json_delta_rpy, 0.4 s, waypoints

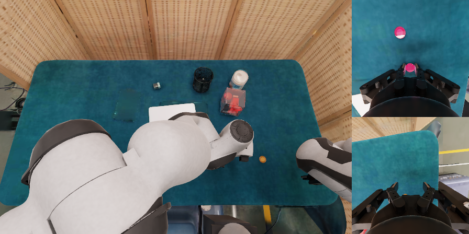R 281 -504 106, 0 0 -100, -100 9 0, 74. L 332 -199 19, 0 0 -100, -100 9 0, 27. Camera 159 -22 860, 37 1 -93, 4 -100 0

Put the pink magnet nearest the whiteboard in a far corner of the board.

{"right": {"position": {"x": 0.0, "y": -0.1, "z": -0.2}}, "left": {"position": {"x": -2.2, "y": 4.7, "z": 19.6}, "rotation": {"roll": 0.5, "pitch": 0.1, "yaw": 0.0}, "grip": 0.00}}
